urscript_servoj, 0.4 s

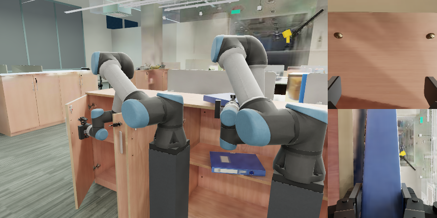R joints -143 -37 137 -280 -116 -90, 379 71 439, 98 19 0, 0 0 100, 36. L joints -112 -27 88 -61 -282 90, 131 1071 219, 17 99 0, 0 0 100, 85. Camera -803 -215 678, 83 51 -22, 53 -85 0
servoj([-2.4929, -0.6438, 2.3836, -4.8782, -2.0277, -1.5673]) # right
rq_move(147) # right
servoj([-1.9579, -0.4700, 1.5320, -1.0628, -4.9225, 1.5700]) # left
rq_move(1) # left

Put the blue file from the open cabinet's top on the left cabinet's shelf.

servoj([-2.4929, -0.7065, 2.4026, -4.8366, -2.0278, -1.5673]) # right
rq_move(255) # right
rq_move(0) # left
